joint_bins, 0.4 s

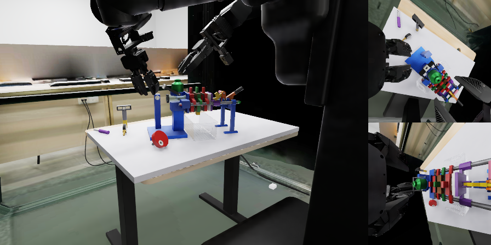R joints 72 -154 -73 -113 70 -29 19, 405 145 245, 26 64 -73, -93 37 0, 82. L joints -60 69 -54 -115 29 64 -65, 425 273 183, 4 -41 -91, -91 -39 13, 28. Camera -407 690 313, 79 -55 -26, -57 -82 0

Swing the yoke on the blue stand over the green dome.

127 124 133 130 131 137 127 254 122 104 123 146 120 177 148 87
